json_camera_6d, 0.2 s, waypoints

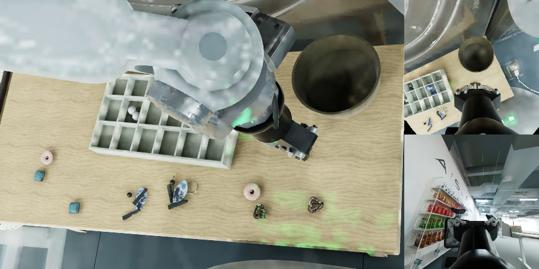R 606 173 -350, 63 -38 -68, 3 88 -47, 98. L 129 25 751, 42 31 85, 76 39 -52, 9. Camera 933, -42 -31 -85
{"right": {"position": [0.606, 0.173, -0.350], "rotation": [-0.779, -0.276, -0.563, 0.025, 0.884, -0.467], "gripper": 0.098}, "left": {"position": [0.129, 0.025, 0.751], "rotation": [0.495, -0.866, 0.071, 0.761, 0.392, -0.516], "gripper": 0.009}}

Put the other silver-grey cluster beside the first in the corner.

{"right": {"position": [0.606, 0.173, -0.350], "rotation": [-0.779, -0.276, -0.563, 0.025, 0.884, -0.467], "gripper": 0.098}, "left": {"position": [0.121, 0.019, 0.732], "rotation": [0.498, -0.865, 0.070, 0.760, 0.396, -0.515], "gripper": 0.002}}
